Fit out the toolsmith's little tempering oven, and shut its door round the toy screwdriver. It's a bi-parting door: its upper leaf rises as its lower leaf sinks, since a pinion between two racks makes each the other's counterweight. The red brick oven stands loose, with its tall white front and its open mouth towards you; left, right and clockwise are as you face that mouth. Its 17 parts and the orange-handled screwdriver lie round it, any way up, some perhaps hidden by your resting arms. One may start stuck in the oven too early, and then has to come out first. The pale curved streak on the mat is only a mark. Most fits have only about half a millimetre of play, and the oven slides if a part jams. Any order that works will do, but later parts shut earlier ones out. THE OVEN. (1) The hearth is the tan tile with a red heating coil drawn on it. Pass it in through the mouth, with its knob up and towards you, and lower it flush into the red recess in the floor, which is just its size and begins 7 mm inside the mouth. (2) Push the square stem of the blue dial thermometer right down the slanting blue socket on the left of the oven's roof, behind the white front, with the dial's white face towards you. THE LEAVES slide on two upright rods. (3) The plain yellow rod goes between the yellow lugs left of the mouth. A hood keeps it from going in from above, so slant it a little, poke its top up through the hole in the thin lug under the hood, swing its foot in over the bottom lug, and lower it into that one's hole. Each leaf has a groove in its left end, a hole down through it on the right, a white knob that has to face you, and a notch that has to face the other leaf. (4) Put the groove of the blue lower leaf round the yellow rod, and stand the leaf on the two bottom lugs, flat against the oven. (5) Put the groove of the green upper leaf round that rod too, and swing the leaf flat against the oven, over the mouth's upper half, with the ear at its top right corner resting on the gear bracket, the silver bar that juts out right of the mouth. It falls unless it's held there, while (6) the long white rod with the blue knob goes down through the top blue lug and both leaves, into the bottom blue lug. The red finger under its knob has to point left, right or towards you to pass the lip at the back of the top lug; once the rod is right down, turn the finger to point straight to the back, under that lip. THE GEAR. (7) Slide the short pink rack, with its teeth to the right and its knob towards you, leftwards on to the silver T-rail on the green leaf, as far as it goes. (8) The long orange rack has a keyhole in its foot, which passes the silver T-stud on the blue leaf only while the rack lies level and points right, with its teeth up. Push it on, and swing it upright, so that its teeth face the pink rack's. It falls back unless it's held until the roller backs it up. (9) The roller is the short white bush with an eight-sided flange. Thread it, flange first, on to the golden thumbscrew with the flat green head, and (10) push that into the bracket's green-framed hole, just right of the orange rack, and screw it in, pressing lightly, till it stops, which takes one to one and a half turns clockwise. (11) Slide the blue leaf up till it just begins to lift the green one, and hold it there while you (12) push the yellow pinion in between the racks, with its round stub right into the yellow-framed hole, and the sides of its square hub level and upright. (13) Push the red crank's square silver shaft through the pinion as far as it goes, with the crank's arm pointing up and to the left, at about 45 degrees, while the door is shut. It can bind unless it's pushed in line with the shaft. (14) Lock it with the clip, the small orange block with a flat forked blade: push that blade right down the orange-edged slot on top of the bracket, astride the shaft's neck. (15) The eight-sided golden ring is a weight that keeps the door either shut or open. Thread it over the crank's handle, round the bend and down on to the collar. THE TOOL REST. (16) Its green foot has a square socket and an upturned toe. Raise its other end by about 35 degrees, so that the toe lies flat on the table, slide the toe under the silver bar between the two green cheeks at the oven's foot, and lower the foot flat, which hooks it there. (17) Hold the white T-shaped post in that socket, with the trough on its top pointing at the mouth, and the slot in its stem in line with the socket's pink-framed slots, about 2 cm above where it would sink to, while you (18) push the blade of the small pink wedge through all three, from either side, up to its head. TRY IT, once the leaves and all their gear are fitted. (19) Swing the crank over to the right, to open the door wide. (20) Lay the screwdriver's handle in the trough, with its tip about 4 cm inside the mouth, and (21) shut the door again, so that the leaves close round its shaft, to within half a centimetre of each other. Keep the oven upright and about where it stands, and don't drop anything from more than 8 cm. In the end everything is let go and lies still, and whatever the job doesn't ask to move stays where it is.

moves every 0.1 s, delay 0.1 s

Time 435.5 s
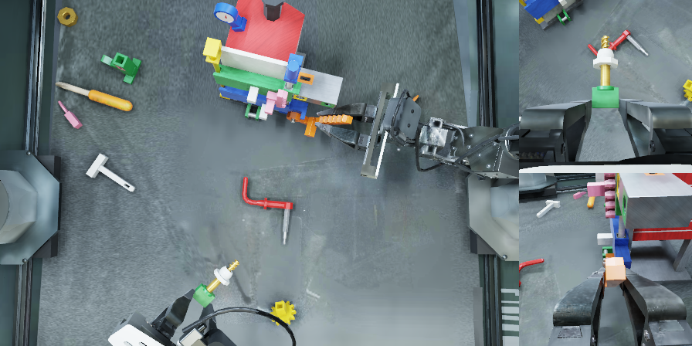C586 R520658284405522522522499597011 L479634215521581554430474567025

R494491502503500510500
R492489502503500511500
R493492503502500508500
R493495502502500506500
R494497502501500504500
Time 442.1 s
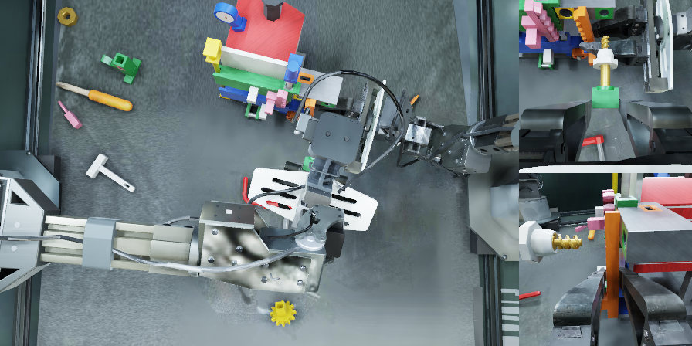C586 R513653286403502523523499597011 L517640262514587548403502525025

R499503500 L501500507
R499503500 L501502506
R499503500 L501501506
R499503500 L502502506501500500490
R499503500 L501503506
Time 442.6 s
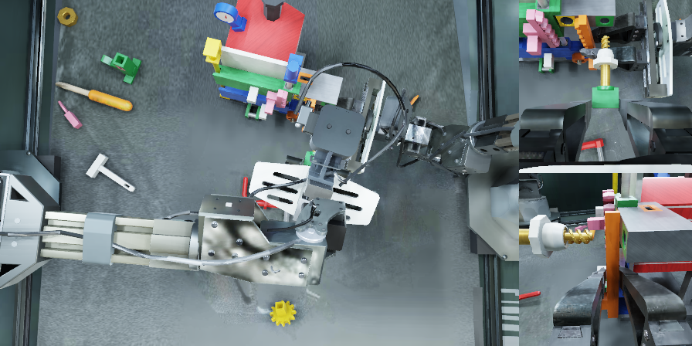C586 R513653286403502523523499597011 L517639263514587548403502525025

R499503501 L501503507
R499503501 L501502507
R499503500 L501502507
R499503500 L501503506
R499503501 L500502505
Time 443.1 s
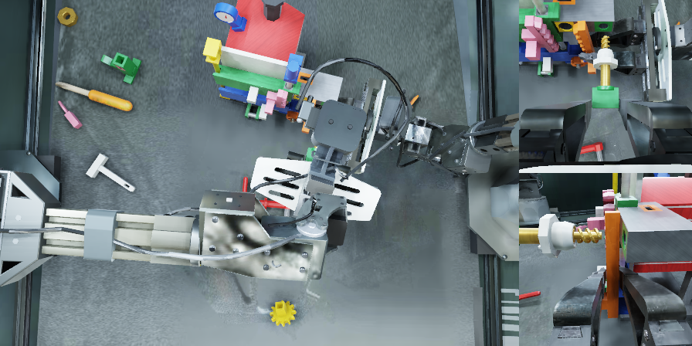C586 R513653286403502523523499597011 L518639265515586548403503525025

R499503500 L500503503
R499503500 L500503503
R499503500 L500503503
R500503501 L500503503
R499503500 L500502503
R499503500 L500503503
R499503500 L500501502
R499503500
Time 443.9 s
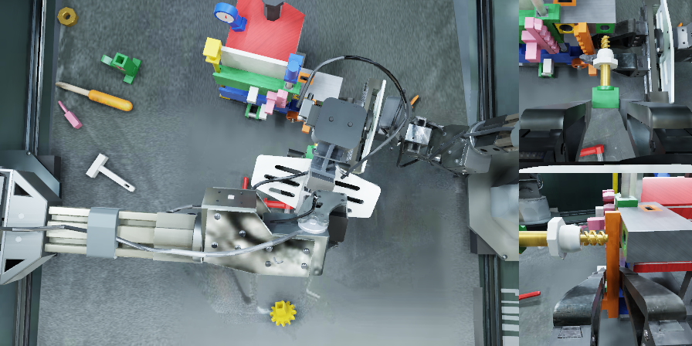C586 R513653286403502523523499597011 L517640266514586548403502525025

R499503501
R499502500
R500503501
R499503500
R499503500 L501500501
R499503500 L501500502
R499504500 L501501502501499500490
R499503500 L500501502
R499503501 L500501502
R499503500 L501500502
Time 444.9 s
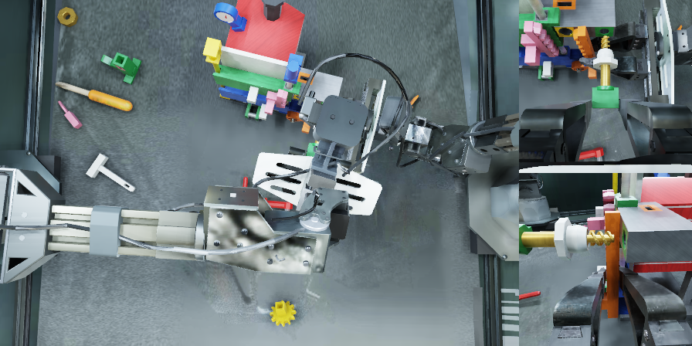C586 R513653286403502523523499597011 L518640267514586549403502524025

R499503500 L500501503
R499503501 L500500503
R499503501 L500501503
R499503500 L501501502
R499503500
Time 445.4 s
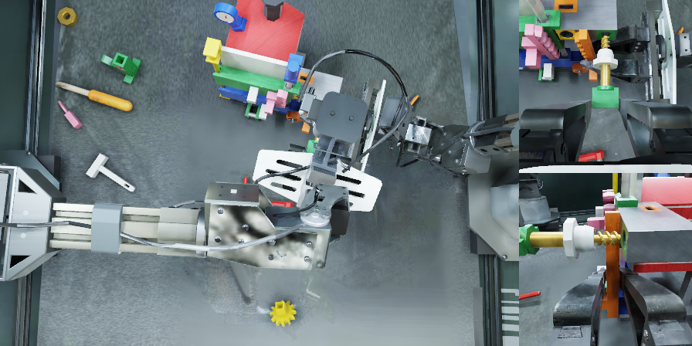C586 R513653286403502523523499597011 L518640268514586549403502524025

R499503501
R500503501
R499504500
R499503500
R499504500
R499503500
R499503500
R499503500
R499503501
R499503500
R499503500
R499503500
R499503500
R499503500 L499501501
R499503500
R499503501
R499503500 L499500502
R499503501 L499500502
R499503500 L499500502
R499503500 L499500502
R500503501 L499501502
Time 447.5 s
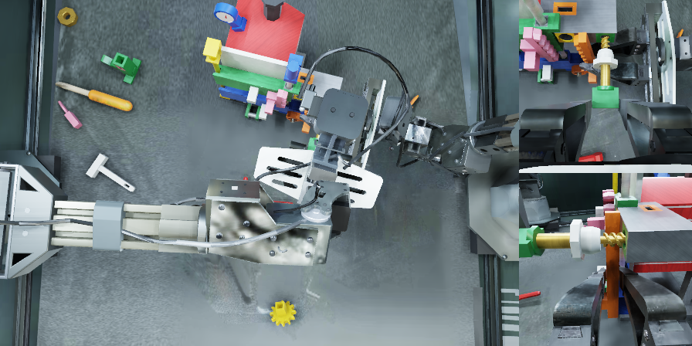C586 R513653286403502523523499597011 L518640269514586549403502524025

R499502501 L499500503
R499503500 L499500502
R499503500 L500500501
R499503500 L500501502
R500503501 L500501502
R499503501 L500500503
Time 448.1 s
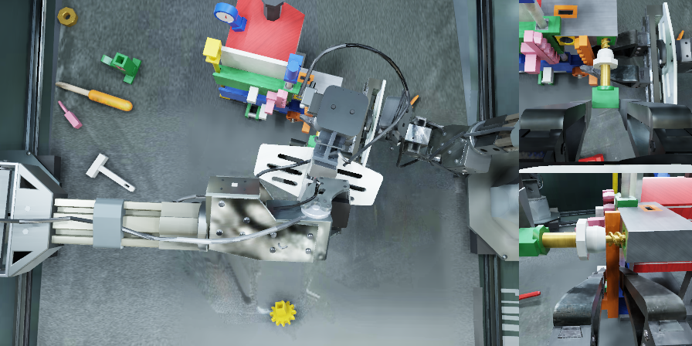C586 R513653286403502523523499597011 L518640270514586549403502524025

R499503501 L500500503
R499503500 L501500504
R499503500 L501500505
R499503500 L501500505
R499503500 L501500505
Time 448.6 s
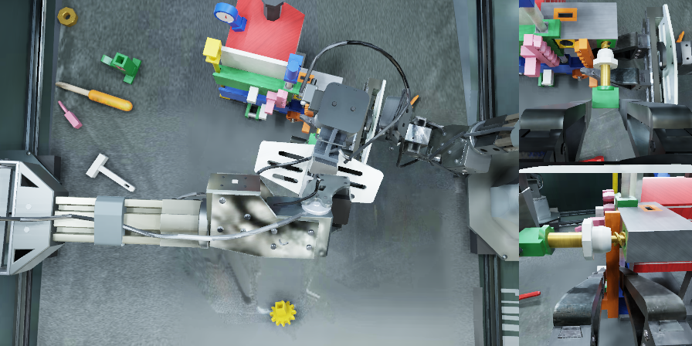C586 R513653286403502523523499597011 L518640270514586549403502524025

R499503500 L501500505
R499503500 L502499506
R499504500 L502500507
R499503500 L501500506
R499502500 L501500504
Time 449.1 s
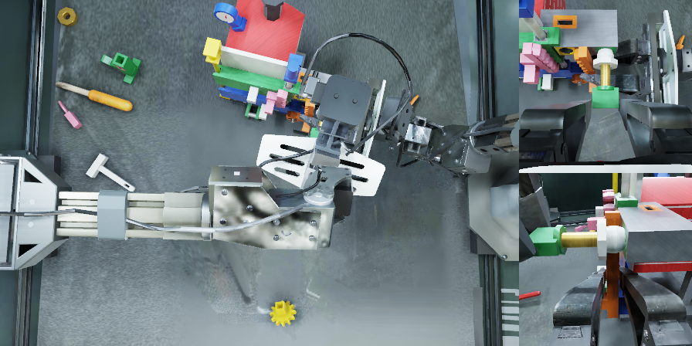C586 R513653286403502523523499597011 L519640273514586549403502524025

R500503501 L501500504
R499503501 L502500505
R499503500 L501499506
R499503500 L501500506
R499503500 L501500506
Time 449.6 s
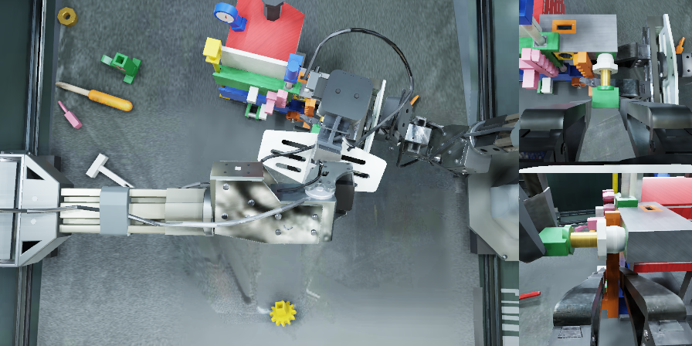C586 R513653286403502523523499597011 L519640274514586549403502524025

R500503501 L502500506
R500504501 L501500506
R499503500 L501500504
R499503500 L501499503
R499503500 L500499503
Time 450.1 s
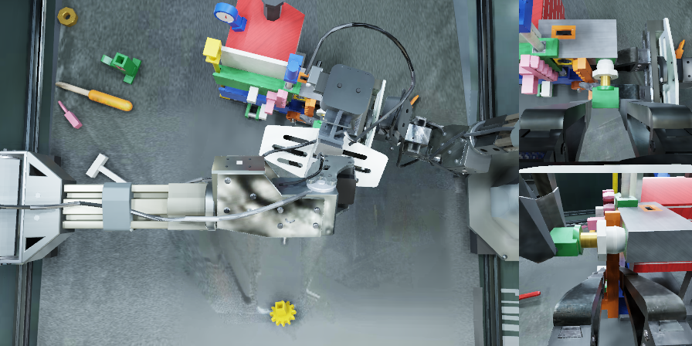C586 R513653286403502523523499597011 L520640275514586549403502524025

R499504500 L499501503
R499503501 L500499503
R500503501 L500500503
R500503501 L500499503
R499503500 L500501503
R499503500 L499500503
R499503501 L500499503
R500503501 L500499503
R499503500 L499501503
R499503500 L500500503
R499503500 L500500503
R500503501 L499500503
R499503500 L499500503
R499503500
R499503500 L499500503
R499503500 L500500502
R499503501 L500500503
R499503500 L500501503
R499503500 L499500503
R499503500 L499500503
R499503500 L500500502
R499502500
R499504500499500499515 L499500503501499500514
R499503500499500499515 L500500502501499500514
R500502501500500499510 L500499503501499500511
R500502499
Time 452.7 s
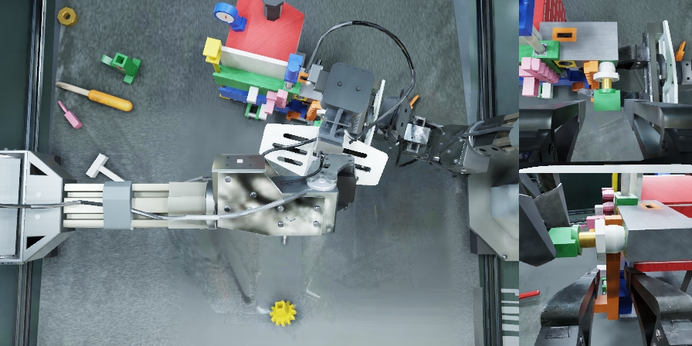C586 R513653286403503523523499597024 L520640276514586550403502524037

L501500498
L501500498
L500500498
L499491492
L497482488
R510497495 L495473482500501500500
R519494490 L494466476499503500500
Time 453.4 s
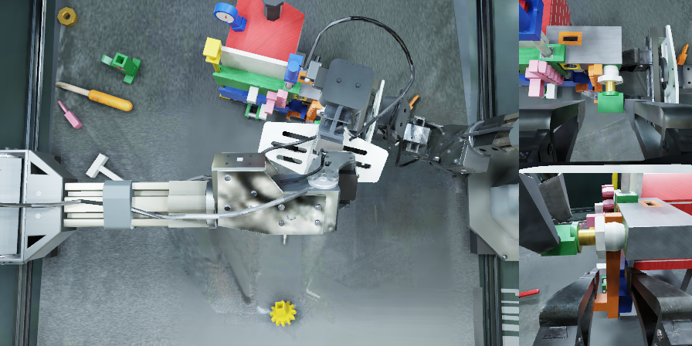C586 R513653286403504523523499597025 L519638276512586550402500522037

R526491486 L485457469498508500500
R529491485 L477452466498511501500
R529490485 L458458466497515503500
R530490485 L443471466496519506500
R524476496504502504500 L432485470496521506500
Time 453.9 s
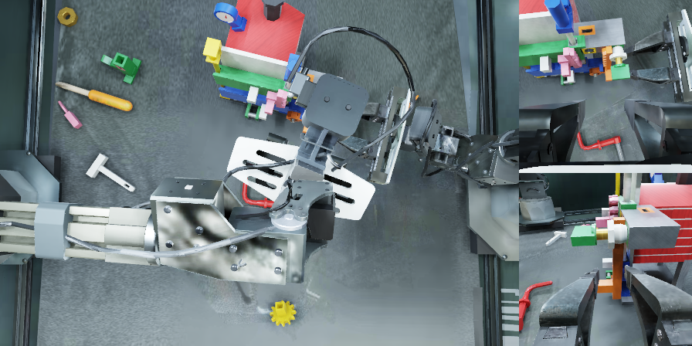C586 R523649281403503523523499597025 L509623265515587546407497536037

R518461508508505507500 L428496475496522507500
R517445517514507509500 L426506479495524508500
R520438522517509509500 L426512480495524508500
R521435520525509503500 L426517481495526509500
R519436516532510497500 L426519480495527510500
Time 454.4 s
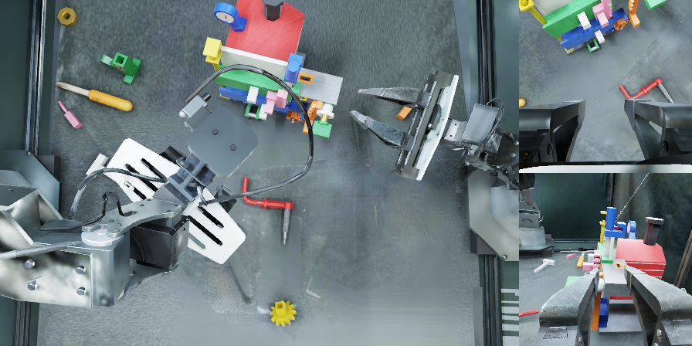C586 R531627285405486529531483594025 L479621256520592534425492566037

R506459512535507485500 L427521480494531512500
R493479508535505475500 L427522479493533513500
R483502508533502467500 L432521475492537515500
R479514507530500464500 L436520473492540516500
R479522507528498462500 L444515470492542517500
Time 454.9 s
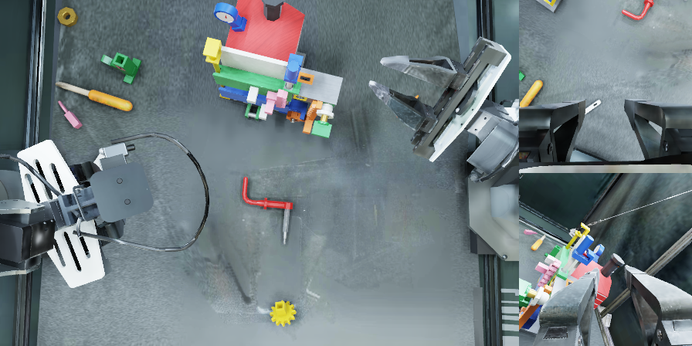C586 R531614288405497530523428566025 L448626248518597516469490595037

R480526506527497461500 L450511468492542517500
R485526509527496461500 L453507470493533515500
R489524510527495461500 L453505473495525513500
R494521513528495461505 L468505482497514509500
R498518516528495461505 L484506489499507506500
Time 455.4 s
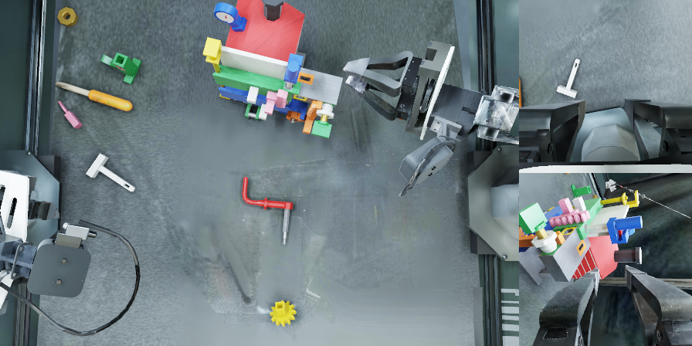C586 R525624291413537533470408524025 L429626236506600501521498598037

R503511518528495461500 L494507495500502504500
R507506520527495461500 L497508496500501504500
R512498521526496460500 L497508496500501504500
R515492522527497460500 L497507497500501504500
R518484521526497459500 L497507497500501504500
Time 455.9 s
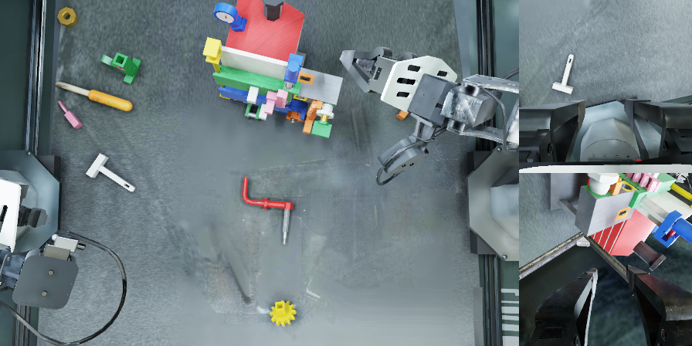C586 R528628299441563550422440483029 L427626235504600500524499597037

R520478521526498459500 L497508497500501504500
R522472517524499458500 L497507496500501504500
R522467514523500457500 L498507496500501504500
R519466506520502455500 L498507496500501504500
R515466500519503454500 L498507496500501504500
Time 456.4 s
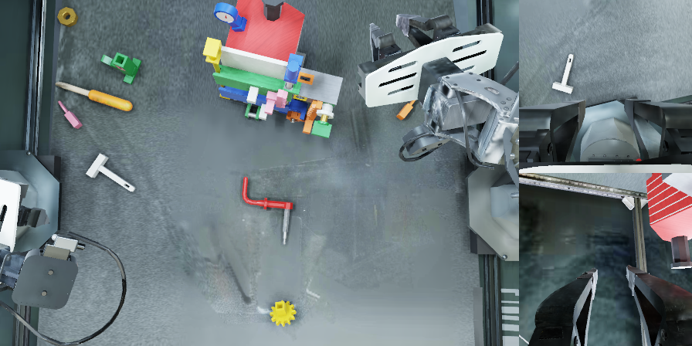C586 R537618306481564574405508468029 L426626235504600500524499597037

R504473488517502453500 L497507496500501504500
R494480479515501453500 L498507496500501504500
R479497466514500454500 L498507496500501504500
R468510457514499454500 L498507496500501504500
R463525450513497459500 L498507496500501504500
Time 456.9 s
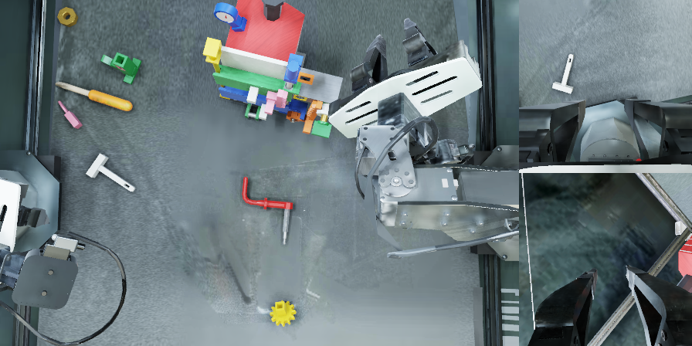C586 R535612298520543588436574479029 L426626235504600500524499597037

R463534448513495463500 L498507496500501504500
R468541450512494468500 L498507496500501504500
R471544452512494471500 L498507496500501504500
R478542458510494477500 L498507496500501504500
R484538463509495481500 L498507496500501504500
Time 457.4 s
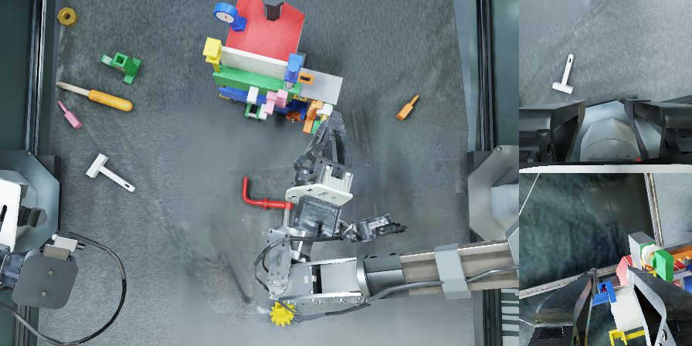C586 R521630276527513595483598491029 L426626235504600500524499597037

R492528480507496486500 L498506497500500503500
R497519493506497490500 L498506497
R499507501504499495500 L498506498
R501502502502501497500 L498505497
R502498502 L498505498
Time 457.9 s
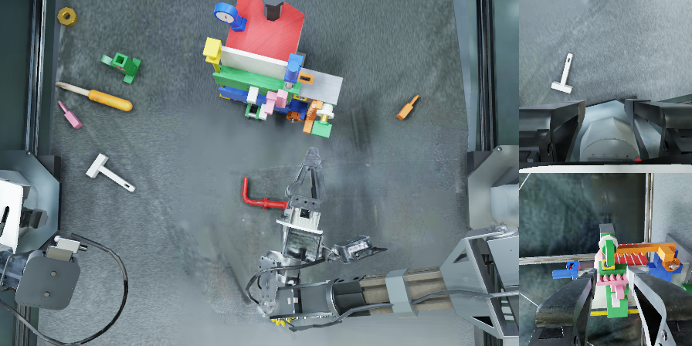C586 R518641268522501597499600499029 L426627235503600500524499597037

R502497502 L498505498
R502497502 L498504498
R502497502 L498504498
R502497502 L498505498
R502497502 L498504497
R501497502 L498504498
R500498502 L498504498
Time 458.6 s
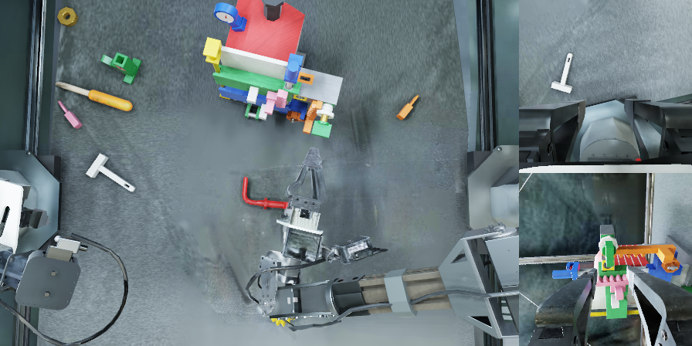C586 R518641268523501597500600499029 L426627235503600500524499597037

R500498502 L498504498
L498504498
L498504498
L499504497
L499503498
hold
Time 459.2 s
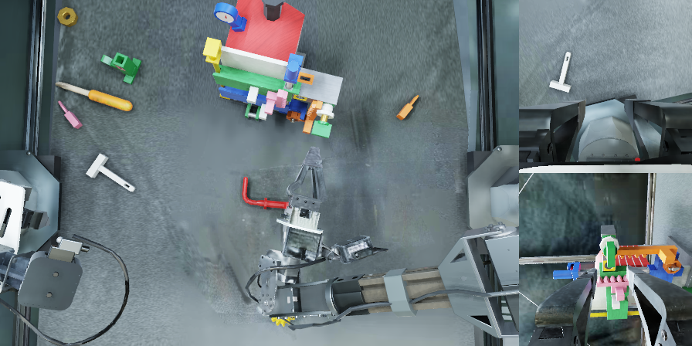C586 R518640268523500597501600500029 L426628235502600500525500597037

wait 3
R501500503
R502500506
R502500508501500501500
R503499508
R503498507
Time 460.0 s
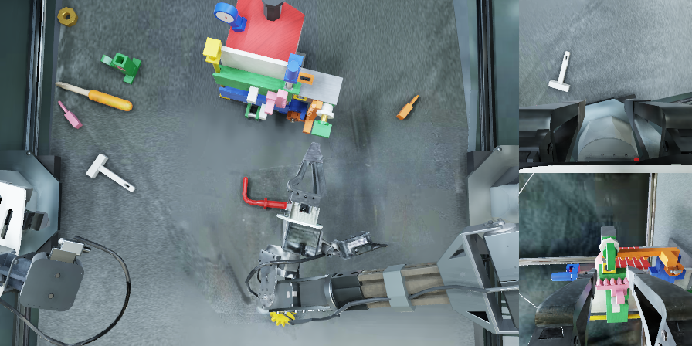C586 R518641270524499597501600500029 L426628234501600500524500597037

R502499505
R502498505
R502498505
R502497505
R502497506
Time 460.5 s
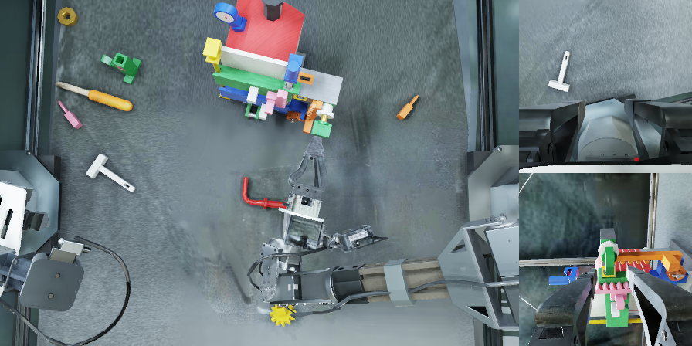C586 R519641273524499597501600501029 L426628234501600500524500597037

R502497506
R502498505
R502498504
R502498504
R503497506
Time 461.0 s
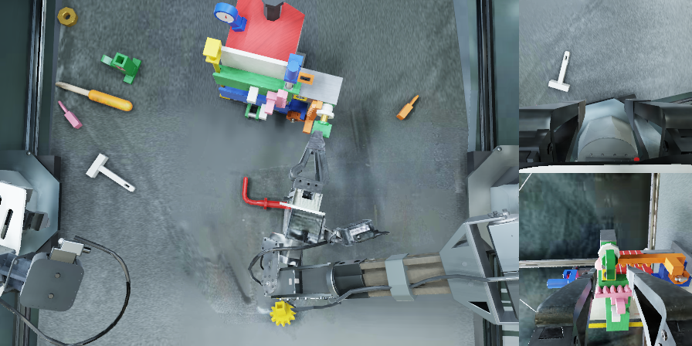C586 R519641275524499597501600501029 L426628234501600500524500597037

R503498506
R502498506
R501498503
R501498501
R501497500
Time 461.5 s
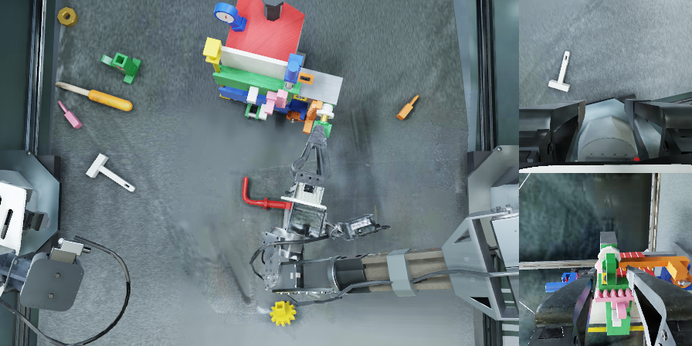C586 R520641277524499597501600501029 L426628234501600500524500597037

R501497500
R502498500
R501498500
R501498500
R501498500
R501498500
R501498500
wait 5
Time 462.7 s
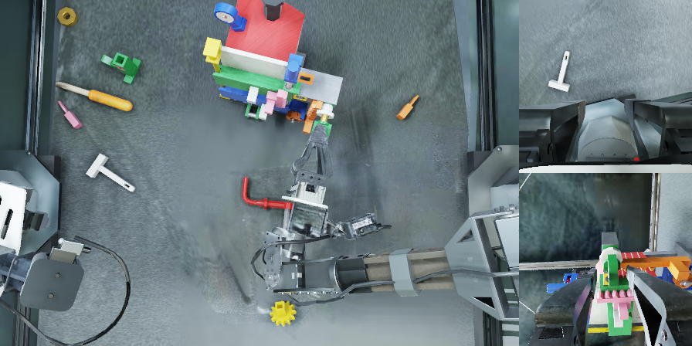C586 R520640277524499597500600501029 L426628234501600500524500597037

R500500500500499501471
R500500500500499501471
R500500499500500500483
R499499499500500500492
R500499500500500500492
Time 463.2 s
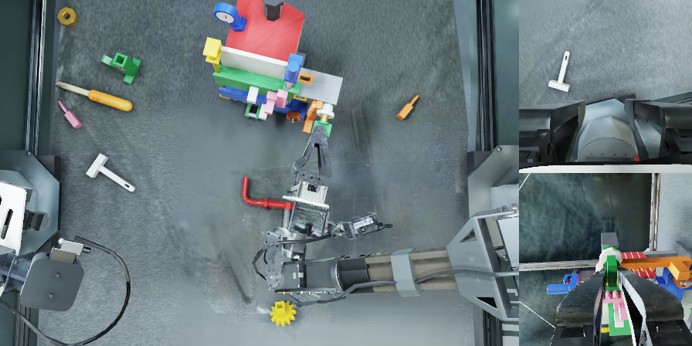C586 R520640277523500597499600501008 L426628234501600500524500597037

R500500499500500500492
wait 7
R500500500506500521492
R500499501512500542492
R500500503514500554492
R501500504515500556492
R501500505515499556492
R501500507516500555492
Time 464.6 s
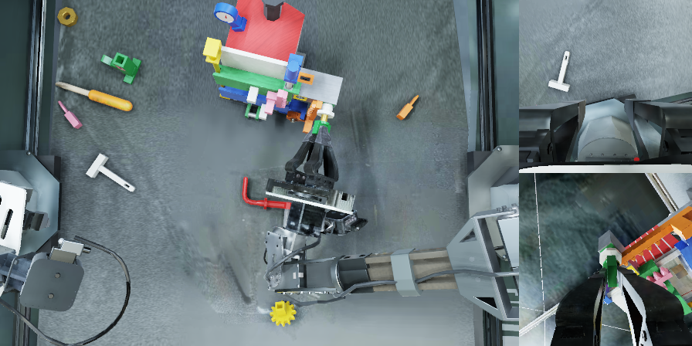C586 R520640277523500597434573516008 L426628234501600500524500597037

R501499507516500556492
R501500507516500556492
R502500508516500556492
R501499507516500556492
R502499508516500556492
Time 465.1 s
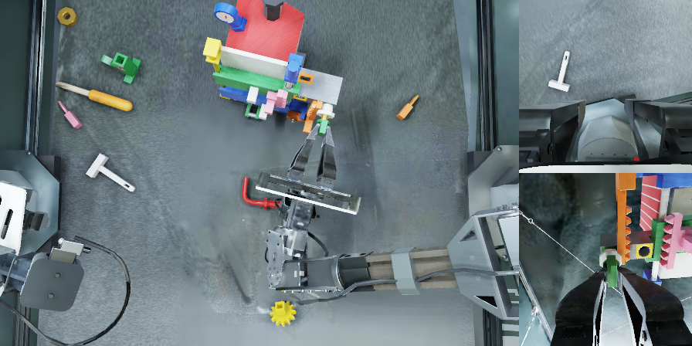C586 R520640278522500597403487522008 L426628234501600500524500597037

R501499507516501556492
R501499507516501557492
R501499507516501557492
R501499506516501558492
R501498506516501558492
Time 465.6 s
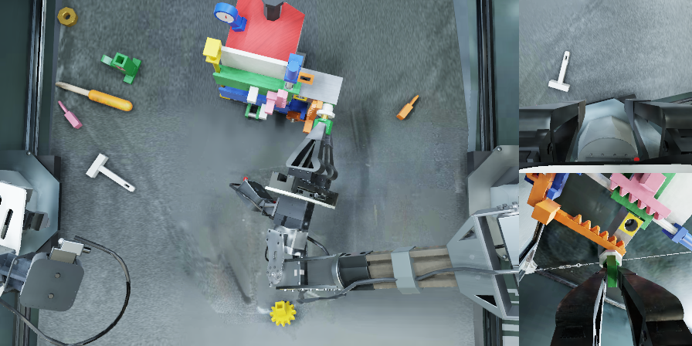C586 R521640278522500598454412510008 L426628234501600500524500597037

R500499506516501558492
R501498507516501558492
R501498507516501558492
R501499507516501558492
R501499507516501559492
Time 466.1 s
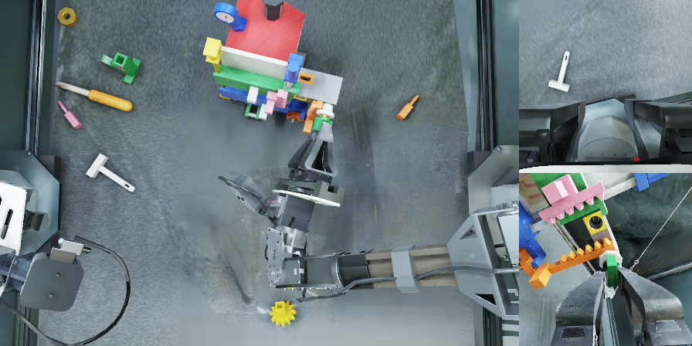C586 R521641278522499598543410490008 L426628234501600500524500597037

R501499507515501559492
R501498506515501558492
R501499506515501558492
R501498506515501558492
R501499506515501558492
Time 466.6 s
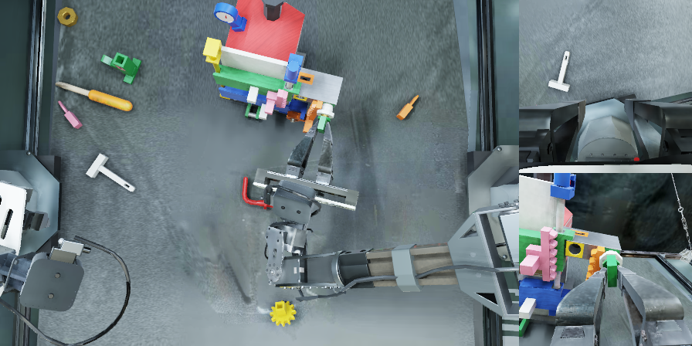C586 R521641279522500597596486478008 L426628234501600500524500597037

R502499505515501557492
R502499507516501557492
R502499506510500536492
R501499506504501514492
R501499506
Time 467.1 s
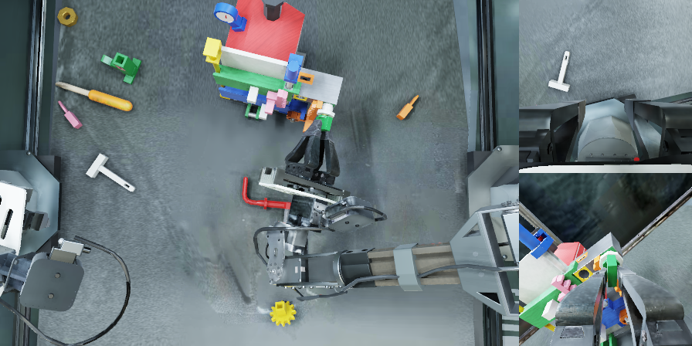C586 R521640279522500597578560482009 L426628234501600500524500597037

R501499506
R500500500500500500492
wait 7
R500500501500500500527
R500500501500500500527
R500500501500500500521
R500500501500500500505
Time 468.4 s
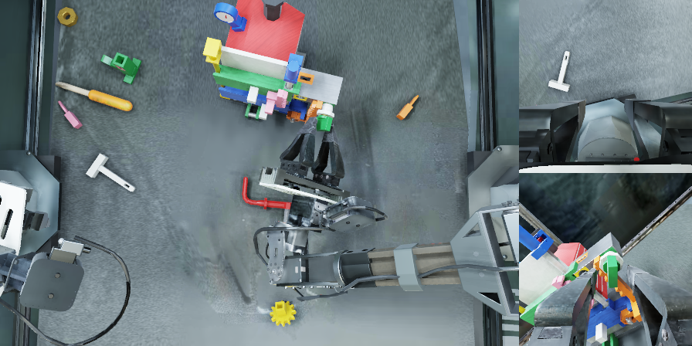C586 R521640279522500597577561482032 L426628234501600500524500597037

hold
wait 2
R500500501494500478500
R500500501489500456500
R500500500486500444500
R500501499485500442500
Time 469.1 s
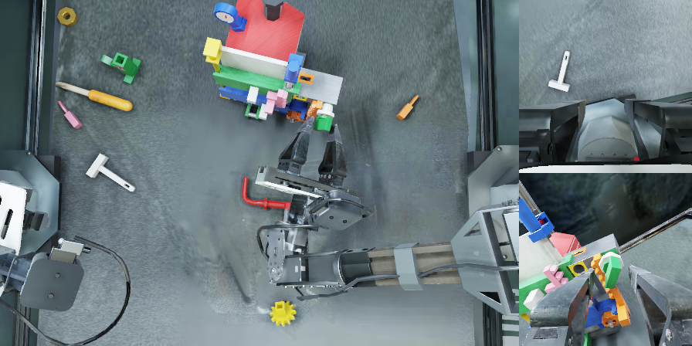C586 R521640279522500597593529479034 L426628234501600500524500597037

R500501499485500442500
R500501500485500442500
R499501500485500443500
R499501500485500442500
R499501500484500442500
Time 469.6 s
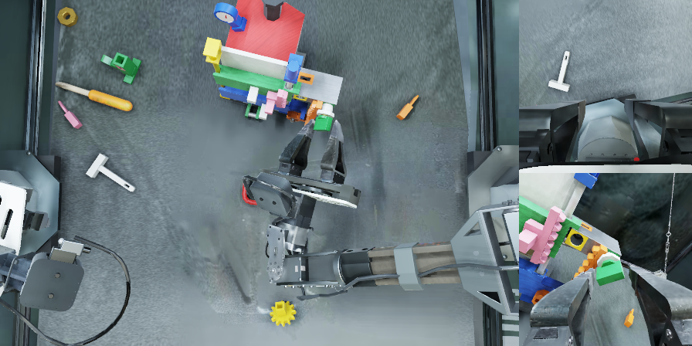C586 R521640279522500597575436483034 L426628234501600500524500597037

R499501500485500443500
R498501499485500444500
R498502499485500443500
R499502499485500443500
R499502499485500443500
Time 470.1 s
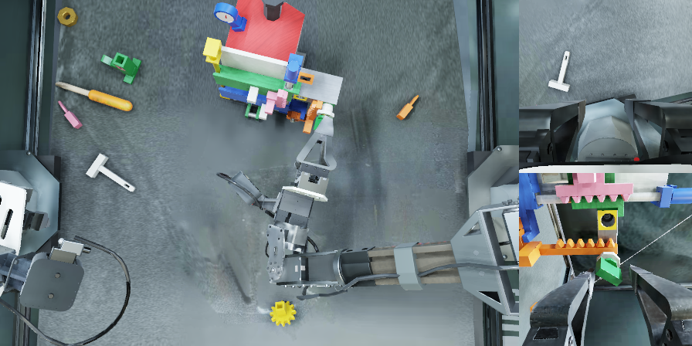C586 R521640279523500597489401503034 L426628234501600500524500597037

R499503499484500443500
R499502499484500443500
R498502499490499465500
R499502500497500486500
R499501499500500498466
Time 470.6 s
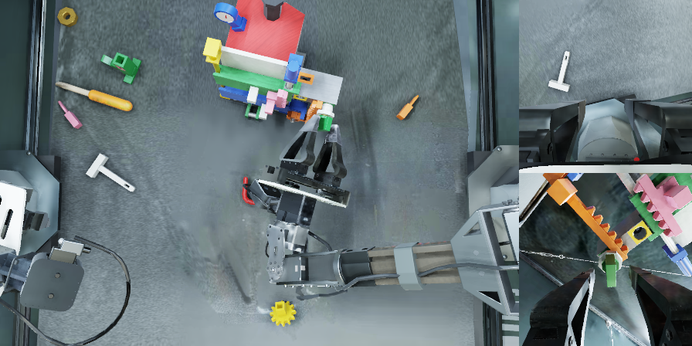C586 R521640279523501597424438519034 L426628234501600500524500597037

R499502499500500499466
R499502499500500499479
R499502499500500500490
R500503499500500499490
R500503499500500500491
R500503499
R500503499
R500503499
R500503499
R500502499
R500503499
R500502499
R500503499
R500503499
R500503499
R500502499
R500502499
R500503499
R500503499
R500502499
R500502499
R500503499
R500503499
R500502499
R500503499
R500502499
R500503499
R500502499
R500503499
R500503499
R500502499503500510491
R500502500506500521491
